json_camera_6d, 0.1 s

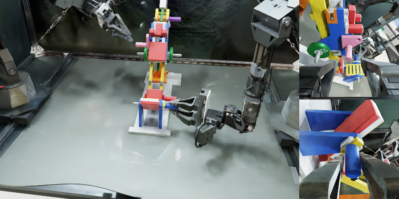R 69 19 870, -94 -20 29, 0 -83 -56, 18. L -69 -213 969, 80 57 -19, -10 -19 -98, 40. Camera 587, 0 -83 -56
{"right": {"position": [0.069, 0.019, 0.870], "rotation": [-0.352, 0.529, -0.773, -0.003, -0.826, -0.564], "gripper": 0.018}, "left": {"position": [-0.069, -0.213, 0.969], "rotation": [0.593, -0.800, 0.097, -0.099, -0.191, -0.977], "gripper": 0.040}}

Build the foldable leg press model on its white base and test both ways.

{"right": {"position": [0.060, 0.019, 0.871], "rotation": [-0.353, 0.526, -0.774, -0.001, -0.827, -0.562], "gripper": 0.010}, "left": {"position": [-0.069, -0.214, 0.969], "rotation": [0.592, -0.800, 0.096, -0.099, -0.191, -0.977], "gripper": 0.041}}
